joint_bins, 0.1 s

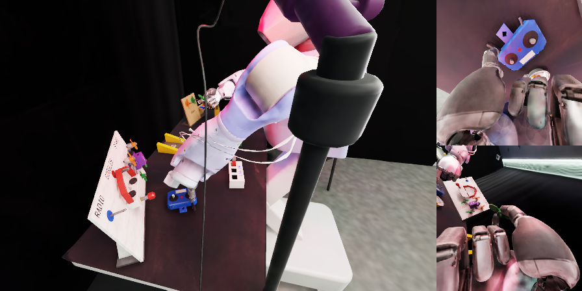R joints 68 -66 5 97 10 16 -3, 455 -132 250, 4 95 32, -51 -25 82, 13, tips -47 -78 196, -45 -99 196, -28 -75 101, -8 -76 93, 11 -84 84. L joints 120 -52 -71 85 -138 -39 13, 430 331 56, 32 13 -94, 39 -92 1, 90, tips -61 45 196, -62 151 196, -28 79 96, -7 80 91, 13 87 82. Camera 236 816 597, 12 -82 -55, -99 -15 0

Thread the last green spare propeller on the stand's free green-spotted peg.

127 127 128 129 134 127 128 19 128 128 128 128 128 128 128 128 128 128 128 128 128 128 128 128 128 128 128 128 128 128 241 128 128 128 128 128 128 128 128 128 128 128 128 128 128 128
